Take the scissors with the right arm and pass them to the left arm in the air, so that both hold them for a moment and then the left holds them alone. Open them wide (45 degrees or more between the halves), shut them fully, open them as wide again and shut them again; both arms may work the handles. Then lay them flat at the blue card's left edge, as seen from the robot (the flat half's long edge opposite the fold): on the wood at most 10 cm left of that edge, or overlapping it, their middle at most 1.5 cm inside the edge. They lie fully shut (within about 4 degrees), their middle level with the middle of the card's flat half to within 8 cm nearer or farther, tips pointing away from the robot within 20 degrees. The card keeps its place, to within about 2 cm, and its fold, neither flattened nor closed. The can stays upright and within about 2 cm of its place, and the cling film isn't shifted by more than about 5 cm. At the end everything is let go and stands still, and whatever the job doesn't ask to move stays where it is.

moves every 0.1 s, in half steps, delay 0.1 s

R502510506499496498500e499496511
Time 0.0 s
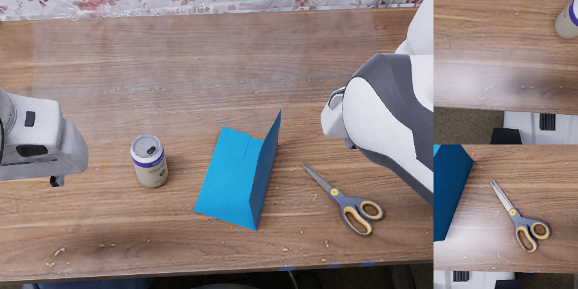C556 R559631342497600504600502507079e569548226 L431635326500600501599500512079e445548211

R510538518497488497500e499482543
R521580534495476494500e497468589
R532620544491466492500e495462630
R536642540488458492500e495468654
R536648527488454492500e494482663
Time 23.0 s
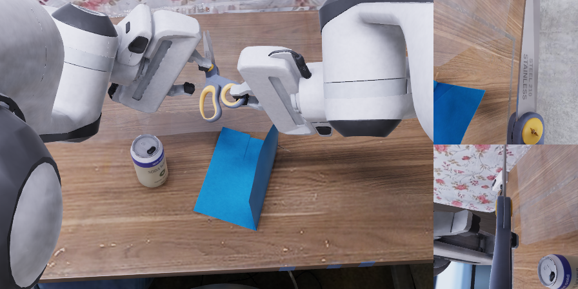C556 R506638369413541526544590505010e560542265 L492642383586550508549414511049e450550280

R502506509502500475490 L521510516488516526500
R500504506500500479490 L519512510490516522500
R500502503500500484490 L514514507492512515500
R503500503501500489490 L511510507495508512500
R503500503502500490490 L511508504496506511500
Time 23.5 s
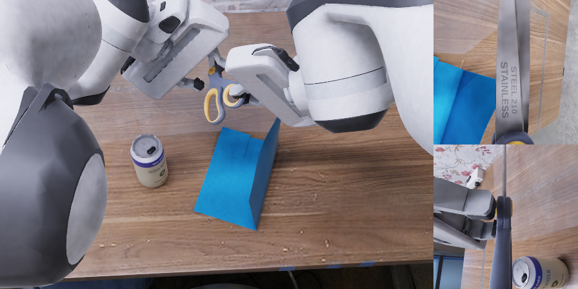C556 R506639371421556526559580506010e559542264 L497645386575566492567426510049e455553285

R501502502501500489490 L513508502496508511500
R500502503501500489490 L511510504495508510500
R500500503501502489490 L510508505495508510500
R500500503500502494490 L508504504496504508500
L507500502
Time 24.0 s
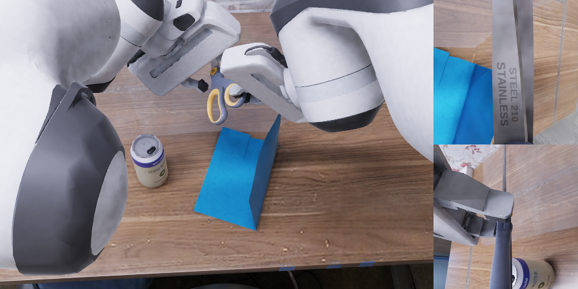C556 R507640372426562527566575507010e558542264 L499648387568572485573433508049e457555288

hold
hold
hold
L500498500500500500460
L500498500500500500460
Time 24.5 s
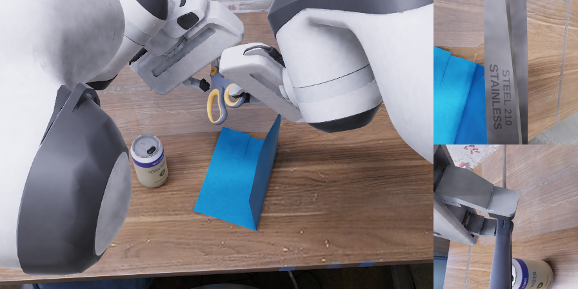C556 R507640372427563527566575507010e558542264 L500648387567573484574434508042e458556288

L500498500500500500466
L500498500500500500478
L500498500500500500477
L500498500500500500477
R502500499500500500531
R502500499500500500531
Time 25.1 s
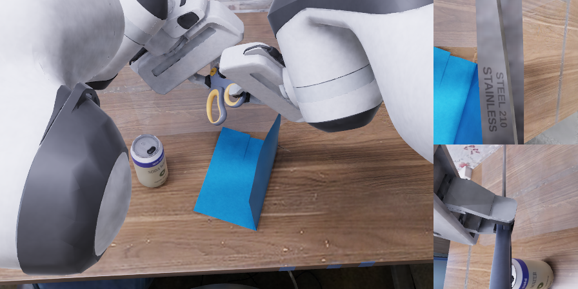C556 R507640372427563527566575507012e558542264 L500648387567573484574434508023e458556288

R502500499500500500529
R499500498500500500507
hold
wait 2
R522482492 L480520498500502506490
R542464485 L461540494499504514490
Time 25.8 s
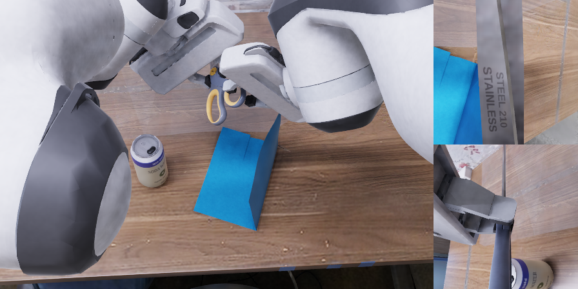C556 R507640372427562527566575507042e558542262 L499648387566573484575434508023e458556288

R556458479498498494536 L459558495501508523490
R548468480495496488536 L473558496502510527490
R537484485493496480524 L490558498502510533490
R535486486493496477500 L490560498500510537490
R535490483492496472500 L492562499501510538490
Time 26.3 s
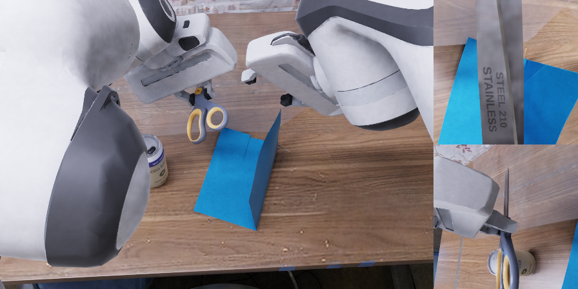C556 R518632367433570524573568507079e558542251 L492662385546586480588453502023e461559291

R534492484491494471500 L492562499501510538490
R532494486491494471500 L490560498501510538490
R532494488491496471500 L490560498500510537490
R534492487491496471500 L492560499500510534490
R532492486490496469500 L492562499502510533490
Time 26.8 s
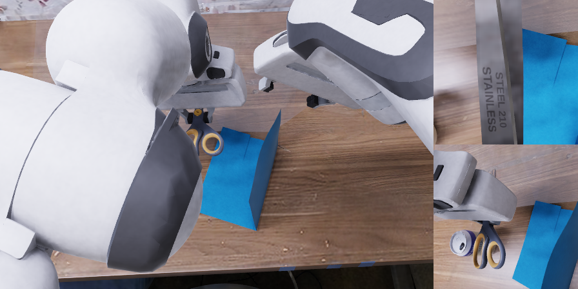C556 R526630364449584517586551506078e556543245 L490676384516596477598482493023e470564294

R532490488491496471500 L494564500501506523490
R532490488491494471500 L497566500500504513490
R534490487491494471500 L497568503
R532492488491496471500 L500566506
R520494493496498483500 L503542503
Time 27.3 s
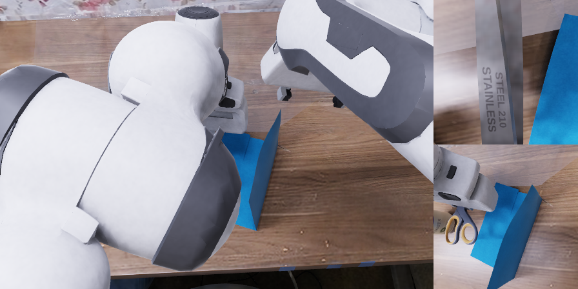C556 R535628359474596508597525508078e552544241 L488694383497597477599501488023e478573299

R516496494496498485500 L503534503
R519496494497498484500 L503532500
R522494495494498481500 L501540502
R513494497497498487500 L500534503
R513496497497498490500 L503522503
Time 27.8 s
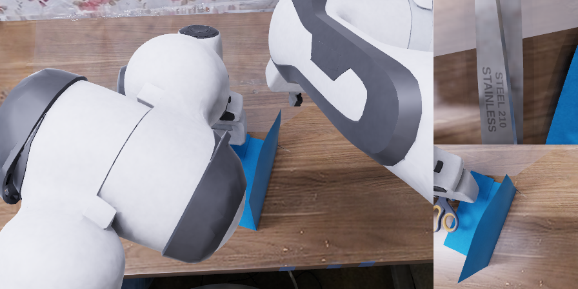C556 R539627358487599504599512509078e550545240 L488702383497597477599501488023e479578302

R512496498497498490500 L504518502
R513496497497498490500 L501522502
R512494498498498491500 L501520502
R512496498498500491500 L501518502
R510496497497500490500 L501518502
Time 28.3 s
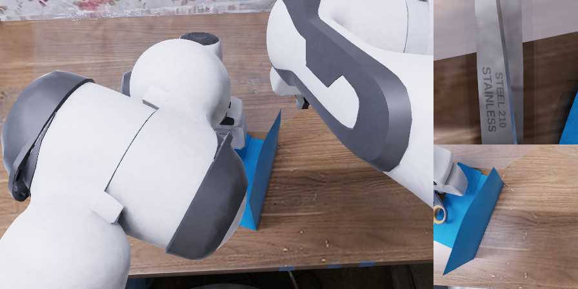C556 R542627356496600501599504510078e549545240 L488707383497597477599500488023e479581304

R507496499498498491500 L501516502
R506496500 L501510502
L501504502
hold
hold
hold
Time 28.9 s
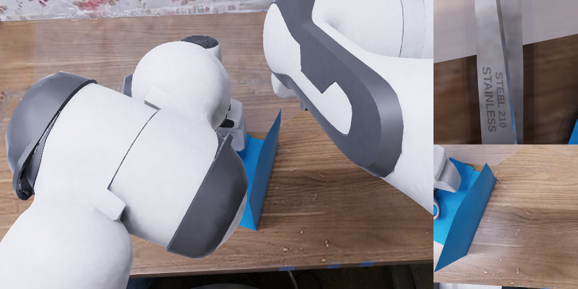C556 R543626356500600500599500511078e549545240 L488709383497597477599500488023e480582304

hold
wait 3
L500500500500500500516
L503500500501500502516
L500500500501500502516
hold
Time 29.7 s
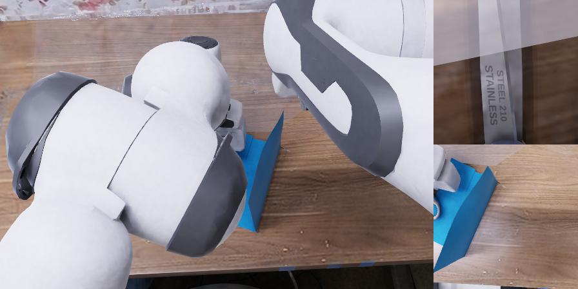C556 R543626356500600500599500511078e548545240 L488709384498597478599500488038e479582305

hold
hold
hold
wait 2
L500470500
L500440500
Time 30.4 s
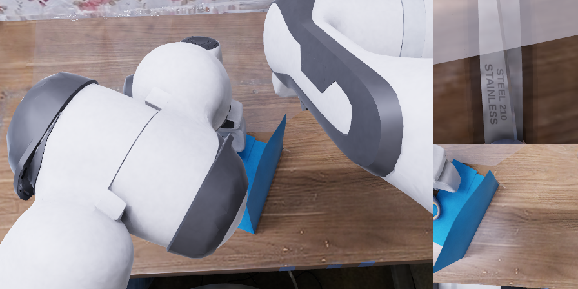C556 R543626356500600500599500511078e548545240 L488709384497597478599500488039e479581304

L500400497499500498540
L499388496497500500540
L498386491498500501528
L501388489498500501506
L498392473
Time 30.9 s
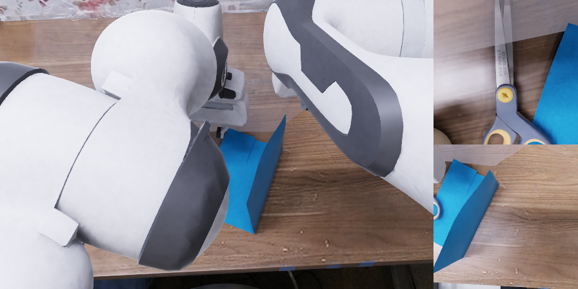C556 R543626356500600500599500511078e548545240 L488684384497597478599500488079e474568296

L493396464
L494442471
L498484488
L501514502
L503506503
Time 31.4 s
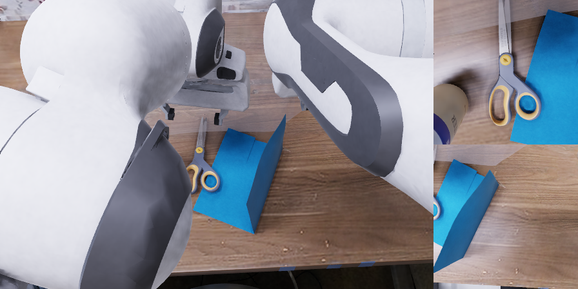C556 R543626356500600500599500511078e548545240 L487668378497597477599501488078e468558287

L504494502
L500496500
hold
hold
hold
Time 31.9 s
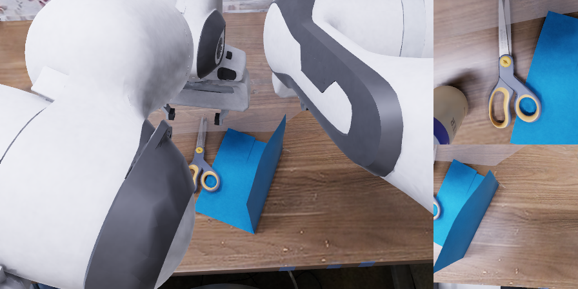C556 R543626356500600500599500511078e548545240 L488668379497597477599500488078e469559287

hold
hold
hold
hold
hold
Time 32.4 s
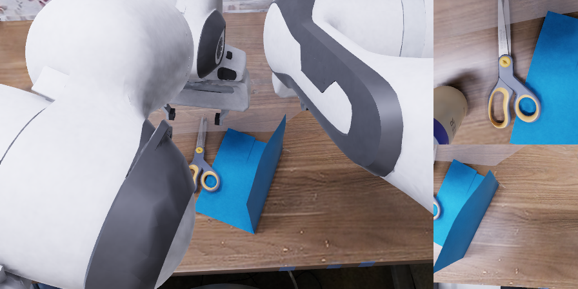C556 R543626356500600500599500511078e548545240 L488668379497597477599500488078e469559288

hold
hold
hold
hold
hold
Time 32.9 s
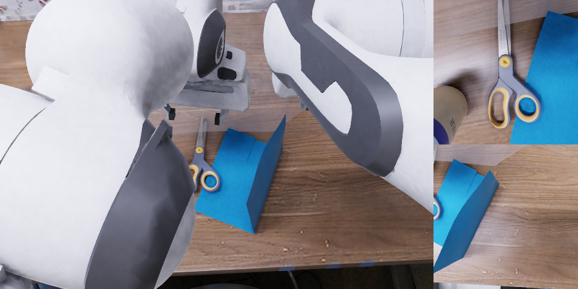C556 R543626356500600500599500511078e548545240 L488668379497597477599500488078e469559288

done
